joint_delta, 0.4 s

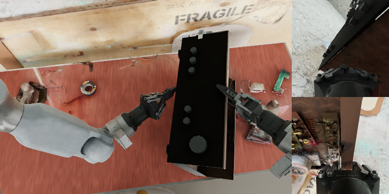R joints -136 22 91 136 -30 20 -12, 408 -217 338, 73 61 -32, 6 41 91, 32. L joints 156 65 -63 -111 -31 -20 -69, 455 -111 254, 57 -81 13, -58 -51 -64, 0. Camera 157 -4 914, 37 -2 -93, -1 -100 1

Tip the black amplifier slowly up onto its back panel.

R497525496477496540536468 L498507493494500505500500
